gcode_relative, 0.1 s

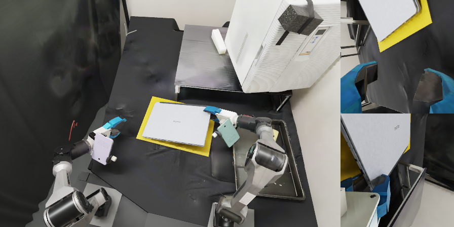R 463 -190 88, 48 71 -52, 14 52 84, 22. L 349 232 88, 69 -48 -54, -45 30 -84, 59. Camera -111 -40 969, 53 3 -85, 8 -100 1

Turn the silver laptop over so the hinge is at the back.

T1 G91 G1 X1.6 Y-0.2 Z0.9 A0.3 B-0.2 C0.0 S16.5
T2 G91 G1 X0.0 Y0.0 Z0.0 A0.0 B0.0 C0.0 S60.3
